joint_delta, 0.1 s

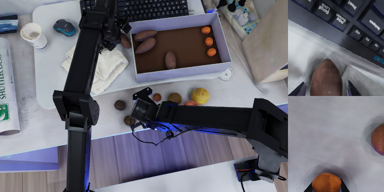R joints 58 114 72 -31 15 39, 253 31 12, 32 10 -94, 29 -96 0, 25. L joints -17 146 145 -61 8 -52, 558 86 87, 34 -30 -89, 45 -78 44, 47. Camera 73 93 821, 31 -6 -95, -18 -98 1

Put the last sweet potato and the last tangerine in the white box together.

R500500500500500500495 L498506504500503499501
